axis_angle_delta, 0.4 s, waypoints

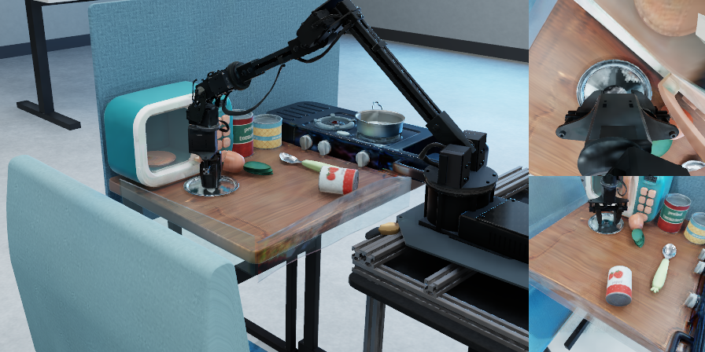R 422 120 16, 0 0 -100, 70 -71 0, 36. Camera -482 771 464, 71 -60 -37, -65 -76 0

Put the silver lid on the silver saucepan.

position: 0.1 0.0 0.0; rotation: -0.18 -0.79 -0.58 1.0; gripper: 3.6
